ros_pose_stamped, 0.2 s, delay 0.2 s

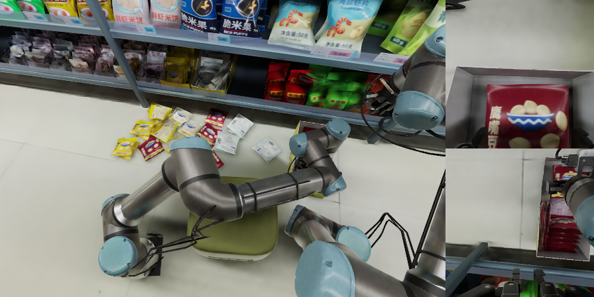R 374 -470 431, 22 -19 -96, 24 96 -14, 18. L 300 -349 73, -14 4 -99, 24 97 1, 88. Camera -39 23 1003, 46 0 -89, -4 -100 -2
right_pose: {position: {x: 0.3737, y: -0.4698, z: 0.4312}, orientation: {x: 0.113, y: 0.983, z: -0.083, w: 0.120}}
right_gripper: {position: 0.0180}
left_pose: {position: {x: 0.3000, y: -0.3487, z: 0.0732}, orientation: {x: -0.121, y: -0.990, z: -0.013, w: 0.074}}
left_gripper: {position: 0.0876}

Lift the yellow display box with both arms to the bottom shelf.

right_pose: {position: {x: 0.3737, y: -0.4699, z: 0.4310}, orientation: {x: 0.113, y: 0.983, z: -0.084, w: 0.121}}
right_gripper: {position: 0.0185}
left_pose: {position: {x: 0.2998, y: -0.3494, z: 0.1102}, orientation: {x: -0.121, y: -0.992, z: -0.007, w: 0.042}}
